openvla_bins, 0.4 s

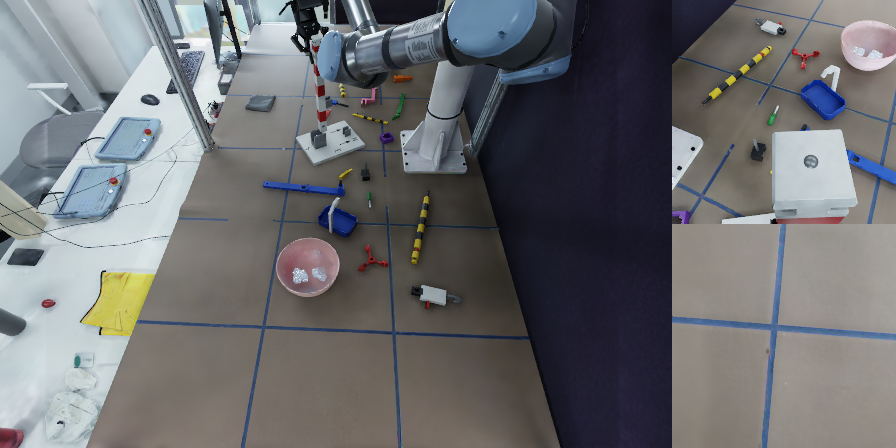R -56 -1132 1806, -1 61 79, -4 -79 61, 87. L -68 -574 1158, 26 90 35, -92 34 -20, 29. Camera 1016, -2 -58 -82

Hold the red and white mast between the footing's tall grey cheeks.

128 128 128 128 128 128 254 125 126 130 126 127 126 0
